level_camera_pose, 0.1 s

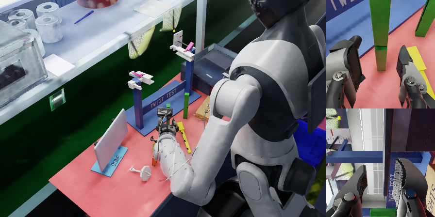R 354 1008 1225, -65 0 76, 0 100 0, 31. L 23 1048 1000, 2 26 97, 100 0 -2, 39. Camera 1140, 0 69 72, 100 0 0
R589752556435500576500600500031 L506762500502526597600500498039

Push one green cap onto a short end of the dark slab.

R587754558435500576500600500030 L506763503502526597600500498040
